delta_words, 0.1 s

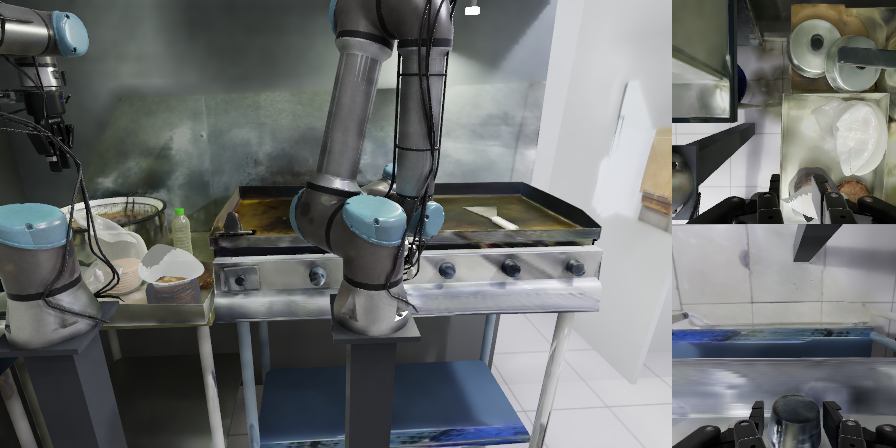R 146 516 989, -1 97 22, -100 0 -6, 51. L -648 196 920, 0 100 0, -6 0 100, 29. Camera 465, 0 35 94, 100 0 0

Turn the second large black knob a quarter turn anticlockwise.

R down 5 open 1 L right 0 tipaway 0 open 1
